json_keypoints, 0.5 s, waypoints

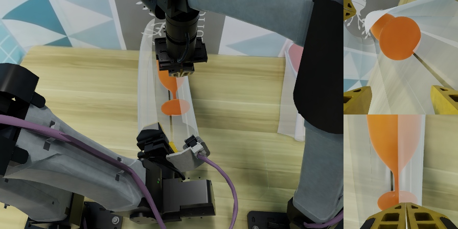R 312 23 130, 18 4 -98, 16 -99 -1, 0. L 174 54 62, 95 2 -31, -27 -43 -86, 59. Camera -84 3 551, 55 6 -83, 6 -100 -3
{"right": {"points": [290.0, 18.4, 248.0, 309.9, 33.0, 130.1, 313.1, 13.2, 129.9]}, "left": {"points": [60.4, 51.1, 99.6, 163.4, 36.9, 27.8, 185.2, 70.8, 96.1]}}

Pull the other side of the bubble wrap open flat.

{"right": {"points": [288.7, 47.9, 216.8, 306.6, 59.0, 98.2, 309.3, 39.1, 98.5]}, "left": {"points": [60.4, 51.2, 99.0, 163.2, 37.1, 26.7, 185.3, 71.0, 95.9]}}
